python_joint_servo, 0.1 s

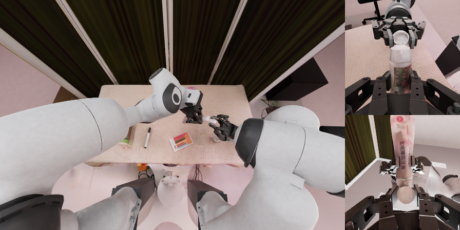R joints 10 33 -42 -141 88 42 -36, 406 -209 264, 23 87 43, -96 28 -6, 28. L joints 26 11 -58 -125 -44 131 62, 426 -149 245, -23 -63 -74, -94 33 0, 23. Camera 187 -18 834, 40 2 -92, 4 -100 -1
right.servo_j([0.171, 0.577, -0.734, -2.458, 1.528, 0.727, -0.634])
right.gripper.move(0.028)
left.servo_j([0.449, 0.193, -1.018, -2.177, -0.769, 2.288, 1.085])
left.gripper.move(0.023)

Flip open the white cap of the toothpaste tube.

right.servo_j([0.148, 0.604, -0.709, -2.434, 1.522, 0.683, -0.618])
right.gripper.move(0.005)
left.servo_j([0.447, 0.192, -1.021, -2.172, -0.770, 2.286, 1.089])
left.gripper.move(0.000)
